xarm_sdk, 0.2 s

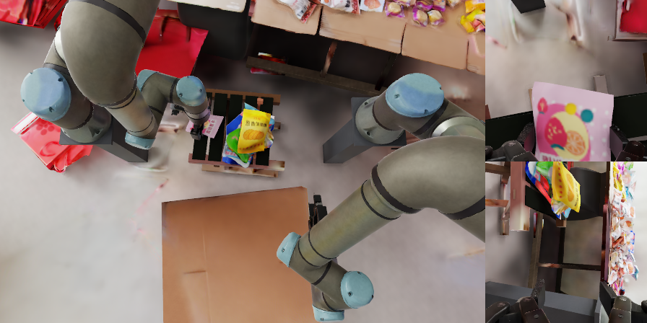R -254 -250 486, 94 0 -34, 34 0 94, 64. L 38 115 338, 0 0 -100, 97 -26 0, 82. Camera -304 -23 1426, 18 -1 -98, 0 -100 1
right.set_servo_cartesian([-253.6, -250.3, 486.2, 110.1, 0.3, 90.0])
right.set_gripper_position(621)
left.set_servo_cartesian([38.1, 114.7, 338.2, 179.8, -0.1, 75.0])
left.set_gripper_position(792)

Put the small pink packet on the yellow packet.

right.set_servo_cartesian([-253.7, -250.2, 486.4, 110.1, 0.4, 90.0])
right.set_gripper_position(618)
left.set_servo_cartesian([38.1, 114.7, 355.3, 179.8, -0.1, 75.0])
left.set_gripper_position(798)
